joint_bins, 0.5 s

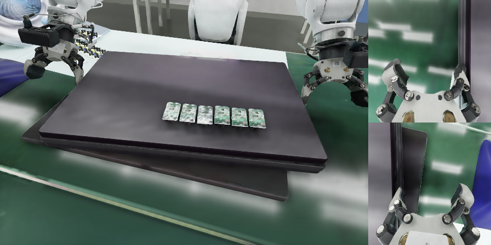R joints -61 -70 76 -74 -75 -1 48, 584 -298 43, 68 1 -74, 15 -98 12, 120. L joints 82 -87 -101 -92 92 -3 -51, 478 381 39, 65 20 -74, 15 -98 -13, 119. Camera 955 150 364, -70 -19 -68, -27 96 1

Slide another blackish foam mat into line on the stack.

127 124 125 132 125 131 124 255 128 123 133 132 133 133 133 255
